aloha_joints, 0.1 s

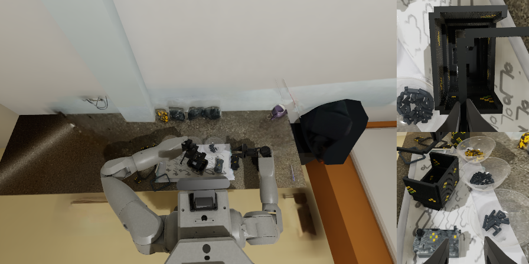R joints 6 -25 -10 99 -3 -8 87, 465 -249 197, 17 91 -39, 98 -18 0, 31. L joints 60 42 -86 -107 -3 32 69, 451 30 179, -12 -23 -97, -87 48 -1, 5. Camera 31 24 1465, 43 -2 -90, -4 -100 0
[1.049, 0.734, -1.498, -1.861, -0.053, 0.563, 1.209, 0.06, 0.112, -0.442, -0.167, 1.732, -0.046, -0.138, 1.512, 0.34]

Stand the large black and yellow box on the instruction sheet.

[1.042, 0.698, -1.502, -1.848, -0.059, 0.576, 1.200, 0.00, 0.123, -0.506, -0.141, 1.731, -0.085, -0.127, 1.475, 0.35]
